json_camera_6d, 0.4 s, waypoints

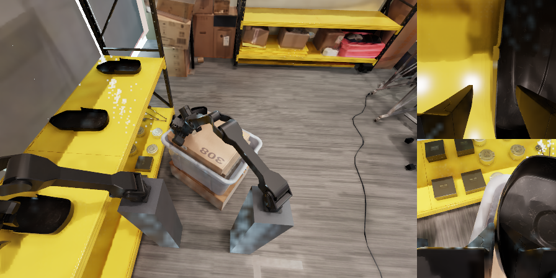R -177 -26 1109, -56 27 78, 36 -77 53, 4. L -669 321 633, -12 48 87, 5 -87 49, 43. Camera 799, 1 -61 -79
{"right": {"position": [-0.177, -0.026, 1.109], "rotation": [-0.746, -0.577, -0.333, 0.360, -0.769, 0.528], "gripper": 0.004}, "left": {"position": [-0.669, 0.321, 0.633], "rotation": [-0.992, -0.099, -0.079, 0.047, -0.869, 0.492], "gripper": 0.043}}

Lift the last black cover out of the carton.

{"right": {"position": [-0.191, -0.047, 0.973], "rotation": [-0.801, -0.420, -0.426, 0.162, -0.838, 0.521], "gripper": 0.000}, "left": {"position": [-0.669, 0.321, 0.633], "rotation": [-0.992, -0.099, -0.079, 0.047, -0.869, 0.492], "gripper": 0.044}}
